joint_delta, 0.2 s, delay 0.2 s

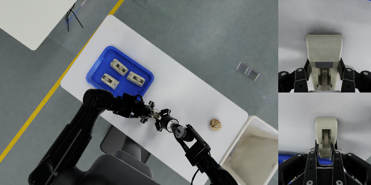R joints 60 -6 -16 64 43 -17 -24, 275 -5 80, -5 42 -91, -99 -15 -1, 28. L joints -60 -2 28 -62 112 -18 -6, 266 31 28, 5 -34 -94, 99 15 0, 51. Camera 306 148 1003, 3 2 -100, 56 -83 0

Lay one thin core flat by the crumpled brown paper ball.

R488516496471497513496499 L500500500500500500500458
